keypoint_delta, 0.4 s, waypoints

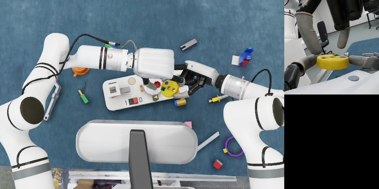R 86 859 153, -89 -7 -45, -44 36 82, 53, tips -3 86 134, -15 132 153, -14 79 81, -30 80 71, -46 83 61. L 69 836 156, 35 80 -49, 93 -38 5, 65, tips 3 78 137, 18 137 150, 18 80 82, 34 81 71, 54 79 71. Camera 1120, 0 99 15, 100 0 0

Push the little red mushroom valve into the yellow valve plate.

R500500500479518539521483462t500500500i500500500l500500500 L505512497506498499495502499t500500500i500500500
